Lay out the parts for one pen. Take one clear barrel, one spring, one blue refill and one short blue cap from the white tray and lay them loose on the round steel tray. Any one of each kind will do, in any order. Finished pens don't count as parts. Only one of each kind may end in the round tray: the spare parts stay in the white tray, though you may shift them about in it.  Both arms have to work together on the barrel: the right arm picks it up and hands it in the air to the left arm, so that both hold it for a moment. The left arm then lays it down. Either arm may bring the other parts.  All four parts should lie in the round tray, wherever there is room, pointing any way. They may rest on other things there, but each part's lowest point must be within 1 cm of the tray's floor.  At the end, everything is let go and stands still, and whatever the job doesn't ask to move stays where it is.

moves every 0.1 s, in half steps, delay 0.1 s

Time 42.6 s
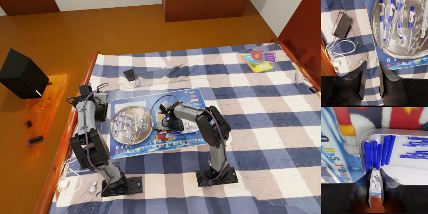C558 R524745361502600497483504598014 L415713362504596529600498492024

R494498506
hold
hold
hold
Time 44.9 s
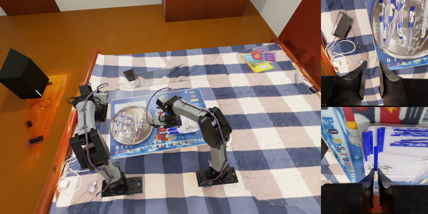C558 R521733361502600498483503599006 L415713362504596529600498492024

hold
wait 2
R469500497506498500495
R439500492511496503495
R418500491514494503495
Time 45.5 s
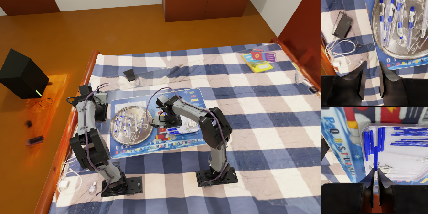C558 R518732360501600499483501598006 L415713362504596529600498492024

R408504489516496504495
R408510498517498503495
R411522500516500502495
R409528502517500500495
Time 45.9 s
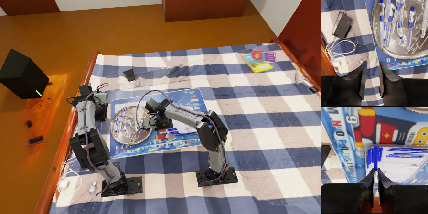C558 R503729357498600506478493597006 L415713362504596529600498492024

R408528500517500500495
R409524502518502502495
R407522502518502502495
R405524500518500502495
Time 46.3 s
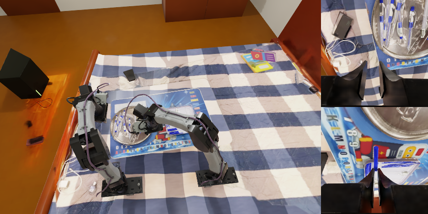C558 R490728355496599514476486596006 L415713362504596529600498492024

R408526500518500502495
R411534498518500499495
R417540498517500497495
R424544499517500497495
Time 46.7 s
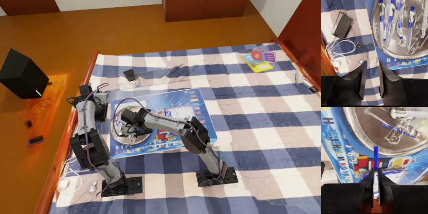C558 R474728353492597522474477594006 L415713362504596529600498492024

R450542501513502496495
R472554505509502494495
R483560508509502494495
R484568510507502496495
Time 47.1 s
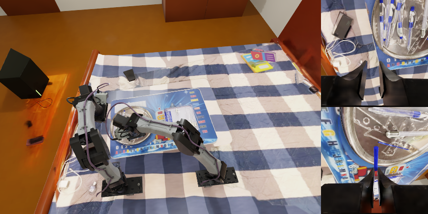C558 R469731352493596526474473593006 L415713362504596529600498492024

R484570510507500496495
R483570505506500497495
R487570504506500497495
R489568503506500497495
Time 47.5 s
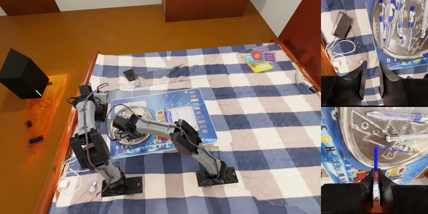C558 R467734352492596527474472592006 L415713362504596529600498492024

R490568504504500496495
R487568504504500496495
R490566504504500496495
R491558503504500496495
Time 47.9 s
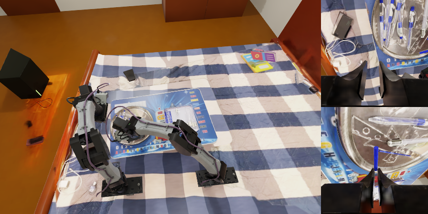C558 R466737353492596528474471592006 L415713362504596529600498492024

R494552503504498496495
R494550503504500496495
R497550503504500496495
R497548503503500494495
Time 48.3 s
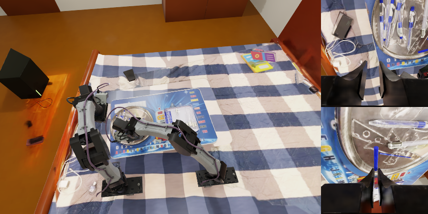C558 R466738353492595529474470592006 L415713362504596529600498492024

R499544501
R499528501
R499508501
R497496503
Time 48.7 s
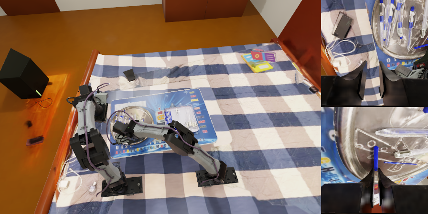C558 R466745353495595529473470592006 L415713362504596529600498492024

R499494501
R500494500
R501494499
R501494499
R501494499
R500494500
R500494500
R500494500
R500494500
R499494501
R499496501
R499494501
R499494501
R497494500
R497496500
R499496501
R497496500501500501514
R497496500501500501512
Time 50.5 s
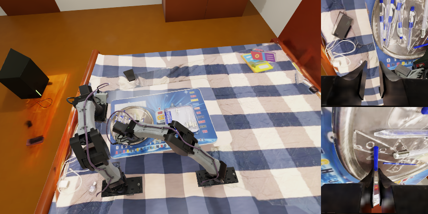C558 R466745353494595530473470592007 L415713362504596529600498492024

R499496501501500501510
R499496499
R499496499
R499496499
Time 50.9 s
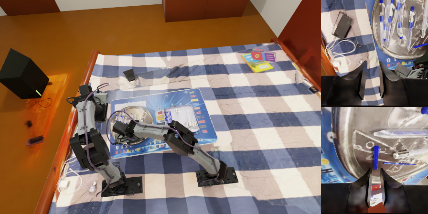C558 R466744353494595530473470592017 L415713362504596529600498492024

R513456502497496500500
R528416503493494499500
R557416506492490497500
R576430506489486497500
R596460512486486494500
R606494511482486490500
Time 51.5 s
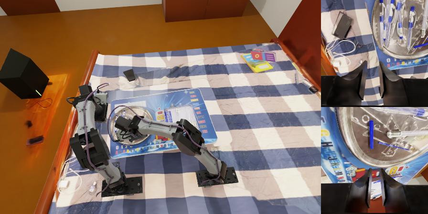C558 R475731354493595529471470591017 L415713362504596529600498492024

R599512510482484490500
R593512507482482493500
R557504503487484498500
R551498506489484503500
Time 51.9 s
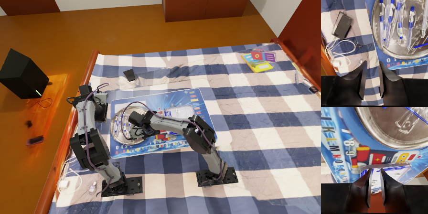C558 R492732355500598521466480592017 L415713362504596529600498492024

R555500508487482504500
R578504508484482501500
R559504509487486501500
R556504509487486501500
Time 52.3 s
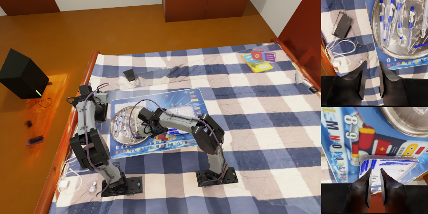C558 R503731357499598517463484591017 L415713362504596529600498492024

R559506503487482501500
R578508502484482498500
R559504503487486501500
R558502505487484501500
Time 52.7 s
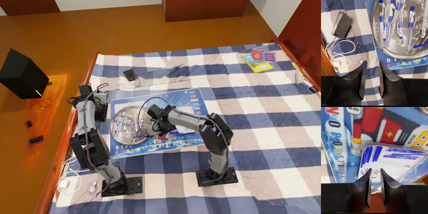C558 R513731359499599514460487591017 L415713362504596529600498492024

R565506498486482500500
R583510497482480498500
R564506499484486498500
R564508496484484498500
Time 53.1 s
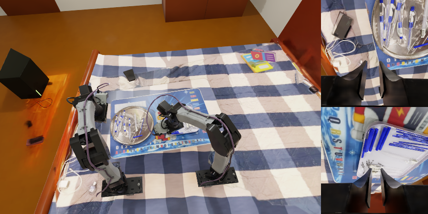C558 R524731362500599511457490590017 L415713362504596529600498492024

R565510489482482498500
R578512485480480497500
R569508488482484498500
R550522485482484498500
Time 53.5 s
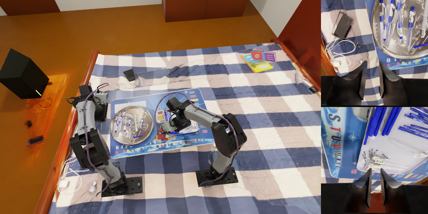C558 R534731364501600508453493588017 L415713362504596529600498492024

R531534481483484500500
R526542478483486500500
R521540482484488501500
R513534490489490503500
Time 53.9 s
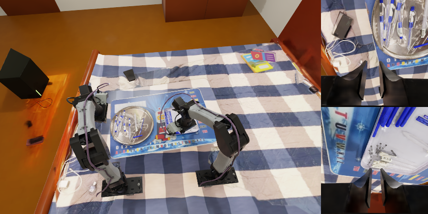C558 R539734362503600504449498586017 L415713362504596529600498492024

R510532493489492503500
R509534492489492503500
R511536492489494503500
R511540489487494501500
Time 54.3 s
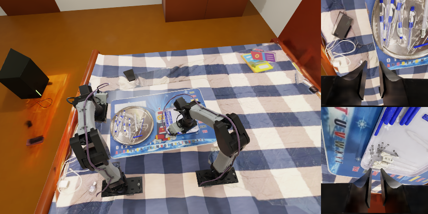C558 R540736363503600504447498585017 L415713362504596529600498492024

R510538487486494503500
R506534489486494503500
R504532487486496503500
R503532486487496501500
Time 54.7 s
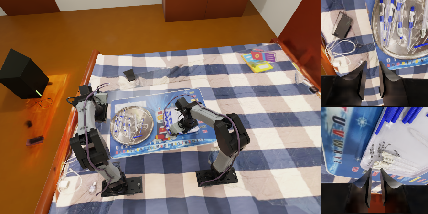C558 R541736364502600504447498585017 L415713362504596529600498492024

R503532483487496501500
R503532483487496501500
R502526484487498501500
R500514492493498501500
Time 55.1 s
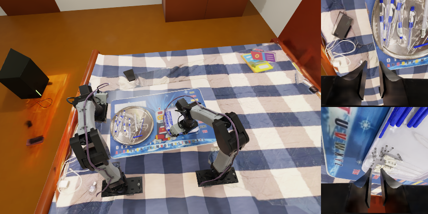C558 R542740362502600500446501584017 L415713362504596529600498492024

R499504496
hold
hold
hold
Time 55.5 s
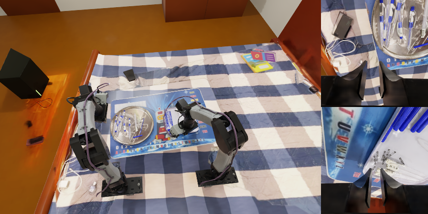C558 R541740361502600499445502583017 L415713362504596529600498492024

hold
R504506501500496500493
R507512501500494500493
R507518501500492500495
R506516503500492500500
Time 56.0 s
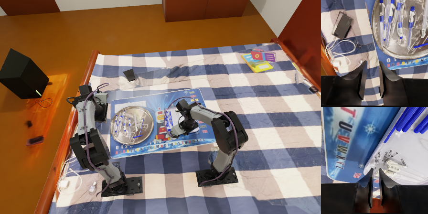C558 R542742361502600498443503582011 L415713362504596529600498492024

R500514503500494500500
R499512504
R497512503
R499512501
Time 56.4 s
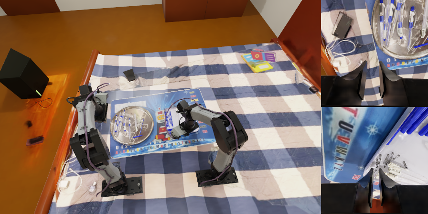C558 R543743361502600498442502581011 L415713362504596529600498492024

R497512500
R497512500
R497510500
R497508500
